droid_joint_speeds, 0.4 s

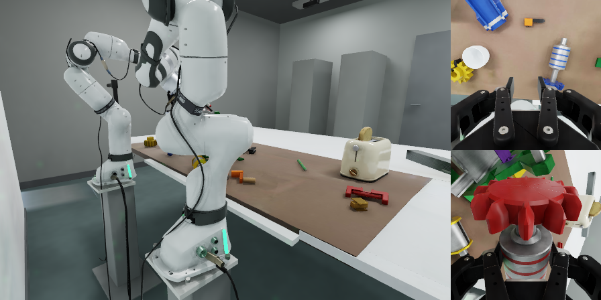R joints 52 -13 23 -127 -39 95 38, 257 -45 258, 61 -39 -69, 50 -48 72, 57. L joints -13 -40 7 -140 4 99 -9, 341 414 272, 0 0 -100, 8 -100 -1, 37. Camera -346 -914 327, 62 75 -22, 77 -64 0

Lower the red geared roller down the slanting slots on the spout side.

[0.01, 0.29, 0.05, 0.06, -0.34, 0.13, -0.12, 0.80, 0.00, 0.00, 0.00, 0.00, 0.00, 0.00, 0.00, 0.57]
